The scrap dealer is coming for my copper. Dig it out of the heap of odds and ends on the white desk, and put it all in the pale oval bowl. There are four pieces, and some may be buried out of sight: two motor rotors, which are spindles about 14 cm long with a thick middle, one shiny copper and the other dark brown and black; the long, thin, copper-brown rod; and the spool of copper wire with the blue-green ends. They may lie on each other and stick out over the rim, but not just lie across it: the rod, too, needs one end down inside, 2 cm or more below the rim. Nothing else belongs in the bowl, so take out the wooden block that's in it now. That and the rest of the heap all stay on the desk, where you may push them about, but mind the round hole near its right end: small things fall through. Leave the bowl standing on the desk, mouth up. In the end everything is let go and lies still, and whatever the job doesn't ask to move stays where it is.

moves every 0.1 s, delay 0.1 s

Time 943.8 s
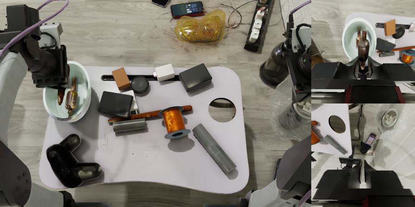C567 R576664319500600507599499510006 L430676337507594532600492502027

L501497504
L501498503
hold
hold
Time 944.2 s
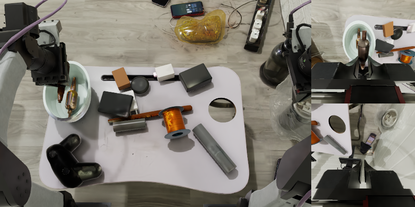C567 R576664319500600507599499510006 L430675338507594534600492501027

L501502499
L500502499
L500502499
L500502499
L500502500
L500502499
L500502499
L500502499
L500502499
L500514499
L499525499500498500490
L499539498500497500490
L498546496500496500490
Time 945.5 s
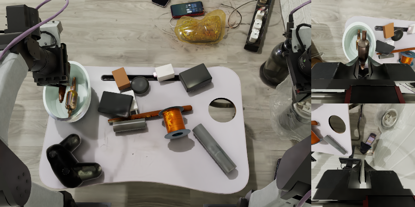C567 R576664319500600507599499510006 L430680338507594534600492502027

L498538499501496500490
L498530502503497501490
L498524504503498501490
L498525502
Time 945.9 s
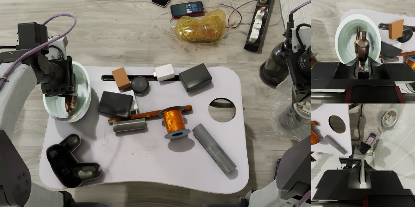C567 R576664319500600507599499510006 L430690337507593535599491504027

L498526499
L499528498
L499524497
L499519497
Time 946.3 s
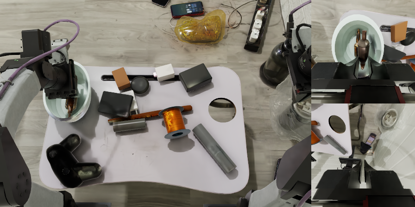C567 R576664319500600507599499510006 L430695338507593537599491505027

L499513497
L499511496
L499511494
L499512493497499501490
